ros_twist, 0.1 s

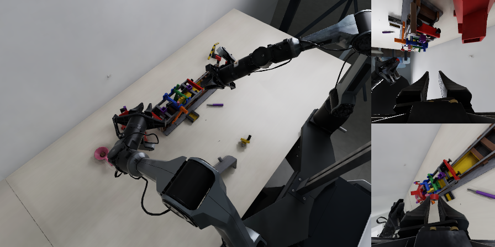R 409 -60 156, 62 44 -65, -42 -52 -75, 19. L 488 166 181, 51 -81 -30, 84 54 -4, 23. Camera 103 413 797, 34 -40 -85, -76 -65 0

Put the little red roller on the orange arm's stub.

right_twist: {linear: {x: 0.010, y: 0.123, z: -0.032}, angular: {x: -0.16, y: -0.27, z: 0.18}}
right_gripper: {position: 0.000}
left_twist: {linear: {x: 0.000, y: 0.000, z: 0.000}, angular: {x: 0.00, y: 0.00, z: 0.00}}
left_gripper: {position: 0.023}
